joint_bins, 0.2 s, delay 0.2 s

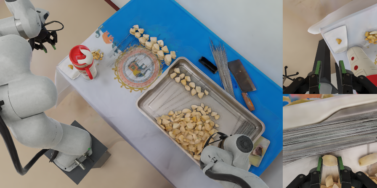R joints -27 16 26 -147 -20 160 121, 442 -284 12, 0 1 -100, -98 21 0, 34. L joints 24 -1 32 -129 -1 118 -5, 268 690 197, -8 -16 -98, 89 -46 0, 41. Camera 133 -17 1363, 20 17 -97, 64 -77 0

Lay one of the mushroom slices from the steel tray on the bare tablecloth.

130 127 126 127 125 128 131 111 128 128 128 128 128 128 128 115
